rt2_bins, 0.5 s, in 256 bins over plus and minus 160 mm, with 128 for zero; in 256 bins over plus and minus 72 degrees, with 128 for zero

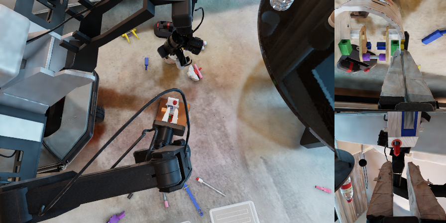R 315 -34 215, 21 95 -24, -98 22 0, 15. L 290 296 95, -23 30 -93, -80 -61 0, 3. Camera 298 -308 987, 0 33 -94, 100 0 0

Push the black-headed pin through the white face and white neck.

0 114 108 118 115 136 124 188 129 121 148 128 127 135 255
